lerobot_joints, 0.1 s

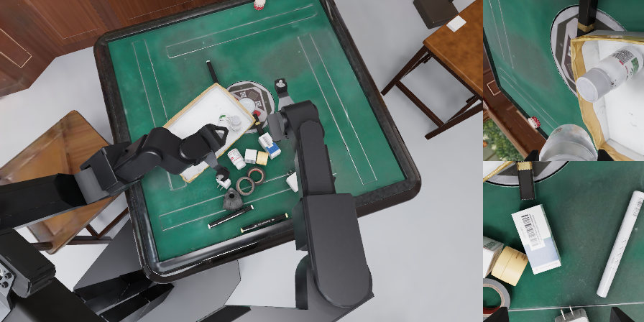R joints -82 26 93 -65 -83 12 66, 585 -124 193, 17 17 -97, 79 -62 3, 51. L joints 30 2 -31 104 -39 -81 -60, 477 8 172, 77 -5 -64, -58 36 -73, 30. Camera 292 -211 926, 20 16 -97, 60 -80 -1
{"right_j1.pos": -81.8, "right_j2.pos": 26.5, "right_j3.pos": 93.5, "right_j4.pos": -64.9, "right_j5.pos": -82.6, "right_j6.pos": 11.9, "right_j7.pos": 66.5, "right_grip.pos": 51, "left_j1.pos": 30.2, "left_j2.pos": 2.0, "left_j3.pos": -30.8, "left_j4.pos": 103.9, "left_j5.pos": -39.0, "left_j6.pos": -81.5, "left_j7.pos": -59.8, "left_grip.pos": 30}

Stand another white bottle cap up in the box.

{"right_j1.pos": -82.2, "right_j2.pos": 25.2, "right_j3.pos": 93.5, "right_j4.pos": -52.9, "right_j5.pos": -82.3, "right_j6.pos": 27.5, "right_j7.pos": 63.9, "right_grip.pos": 52, "left_j1.pos": 31.9, "left_j2.pos": 4.7, "left_j3.pos": -23.7, "left_j4.pos": 100.3, "left_j5.pos": -35.4, "left_j6.pos": -85.3, "left_j7.pos": -60.1, "left_grip.pos": 25}
